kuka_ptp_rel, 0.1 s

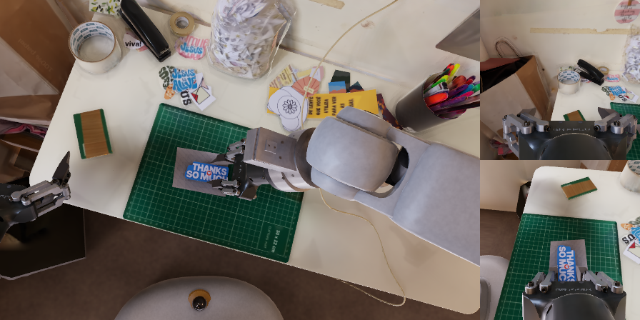R joints -3 46 -62 101 42 -40 -27, 414 -22 38, 8 50 -86, 99 -17 0, 31. L joints 94 -35 -23 -137 -64 31 -42, 431 231 157, 82 -9 -56, -13 -99 -3, 102. Camera 303 2 700, 20 -11 -97, -2 -99 11

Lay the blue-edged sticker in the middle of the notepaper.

R: PTP_REL {A1 -0.14, A2 0.29, A3 0.09, A4 0.29, A5 0.38, A6 -0.91, A7 1.21}
R: GRIP(20.1)
